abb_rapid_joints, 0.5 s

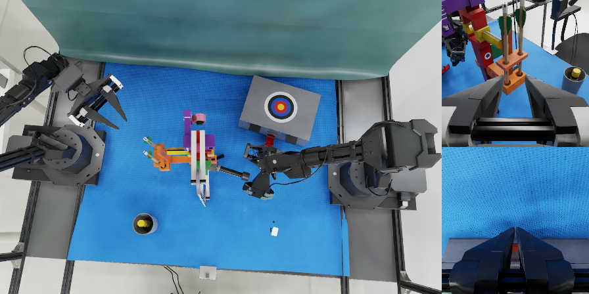R joints 3 8 36 -23 52 -59, 53 -167 43, 34 -9 -94, 23 97 -1, 0. L joints 70 -30 52 109 -101 -61, 47 248 287, -58 -78 -23, -79 61 -6, 23. Camera -195 -21 1047, 25 1 -97, 8 -100 1
T_ROB_R: MoveAbsJ [3.1,8.4,36.1,-23.5,51.7,-58.6], vmax, fine, tool0;
T_ROB_R: g_MoveTo 0.0;
T_ROB_L: MoveAbsJ [70.1,-29.8,52.2,109.4,-101.0,-60.9], vmax, fine, tool0;
T_ROB_L: g_MoveTo 23.0;

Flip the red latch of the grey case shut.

T_ROB_R: MoveAbsJ [2.9,8.3,35.5,-23.2,51.5,-58.5], vmax, fine, tool0;
T_ROB_L: g_MoveTo 23.6;
